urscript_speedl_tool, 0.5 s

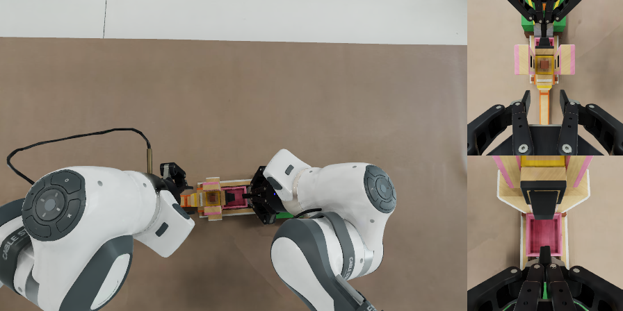R 51 723 11, -50 86 -2, -6 -1 100, 2. L -82 633 0, 26 96 1, 7 -1 -100, 48. Camera 864, 2 99 15, 100 -2 0

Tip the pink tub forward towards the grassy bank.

speedl(in_tool([0.000, 0.001, 0.052, 0.00, 0.00, -0.01]), a=5) # right
rq_move(252) # right
speedl(in_tool([-0.001, 0.002, 0.001, -0.01, -0.01, 0.00]), a=5) # left
rq_move(115) # left
